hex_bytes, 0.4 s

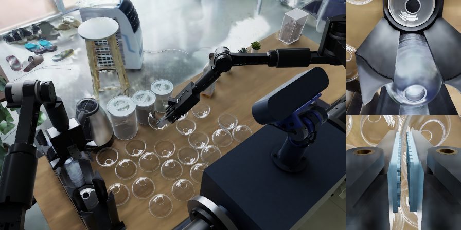R -46 905 771, -64 76 -13, 3 20 98, 4. L -316 863 546, -1 100 1, -81 -1 -59, 83. Camera 1114, 0 74 67, 100 0 0

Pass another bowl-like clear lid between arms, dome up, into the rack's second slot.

8947317D79038AF9ADF6D7FE74771E8D4809718015
